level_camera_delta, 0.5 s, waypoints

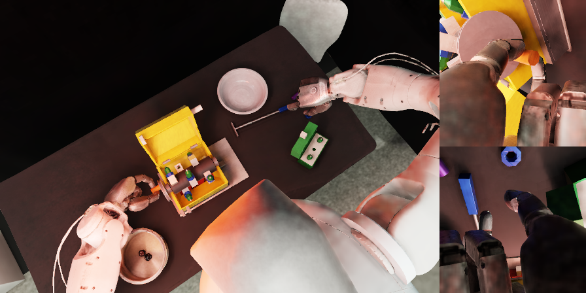R 276 983 409, -4 100 8, 93 7 -36, 26, tips -52 -75 196, -49 -109 197, -28 -77 96, -8 -81 89, 10 -88 81. L -196 945 131, 64 76 12, -57 37 74, 15, tips -49 81 192, -48 104 192, -29 79 95, -10 81 92, 9 87 81. Camera 1038, 0 96 27, 100 0 0

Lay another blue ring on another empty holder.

R539518500500508498503i500501500 L500500500500500500485t500500500i500500500
